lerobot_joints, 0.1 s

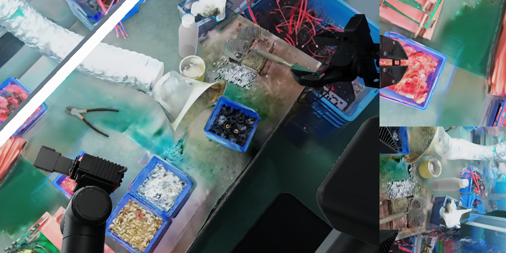R joints 51 -30 -42 -154 -57 50 -6, 342 -334 237, 80 13 -58, 16 -99 0, 108. L joints -61 48 -78 -93 132 12 72, 523 255 99, 32 18 -93, 46 -89 -1, 12. Camera 176 227 1117, 24 -25 -94, -72 -69 0
{"right_j1.pos": 51.2, "right_j2.pos": -30.4, "right_j3.pos": -42.4, "right_j4.pos": -154.1, "right_j5.pos": -57.3, "right_j6.pos": 50.0, "right_j7.pos": -6.2, "right_grip.pos": 100, "left_j1.pos": -60.7, "left_j2.pos": 47.6, "left_j3.pos": -78.2, "left_j4.pos": -92.7, "left_j5.pos": 131.6, "left_j6.pos": 12.1, "left_j7.pos": 72.0, "left_grip.pos": 11}

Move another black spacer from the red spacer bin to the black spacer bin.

{"right_j1.pos": 51.2, "right_j2.pos": -30.4, "right_j3.pos": -42.4, "right_j4.pos": -154.1, "right_j5.pos": -57.3, "right_j6.pos": 50.0, "right_j7.pos": -6.2, "right_grip.pos": 100, "left_j1.pos": -60.7, "left_j2.pos": 47.8, "left_j3.pos": -78.1, "left_j4.pos": -93.0, "left_j5.pos": 131.5, "left_j6.pos": 11.6, "left_j7.pos": 72.1, "left_grip.pos": 0}
